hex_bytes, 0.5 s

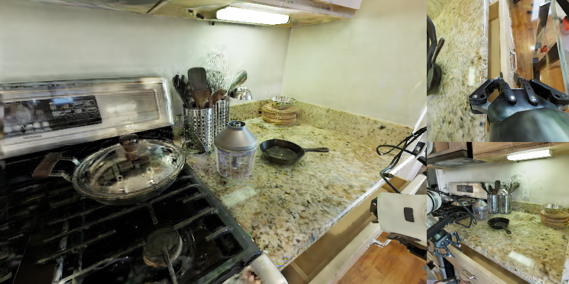R 415 382 279, 29 78 56, 44 42 -80, 36. Camera 355, 0 46 89, 100 1 0

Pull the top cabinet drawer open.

7A97AD80481E8098168A8
